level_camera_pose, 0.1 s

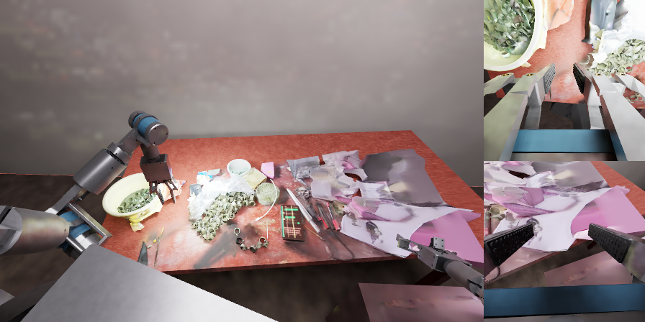R 598 751 395, 25 68 69, 94 -1 -33, 92. L -279 709 540, 0 100 1, 99 0 17, 34. Base. Head 21 43. Camera 855, 0 68 73, 100 0 0
R650688349525568569594499467092 L430677385500600501599500517034 B500500500 E500500

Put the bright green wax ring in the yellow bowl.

L444679382500600500600500509039
